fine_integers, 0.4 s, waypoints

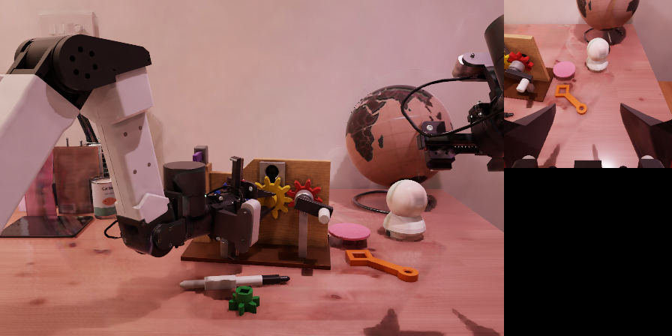R 245 -283 213, 82 2 -57, 2 -100 -1, 74. L 422 -33 108, 68 -74 -4, -1 -6 100, 22. Camera -338 -16 350, 97 1 -23, 2 -100 0
24513,-28280,21332,-27716,-182,-14478,7442,42229,-3335,10824,15446,5566,6139,2166

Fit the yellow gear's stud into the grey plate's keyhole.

24520,-28250,21323,-27714,-200,-14472,7564,42240,-3349,10901,15446,5566,6139,3478
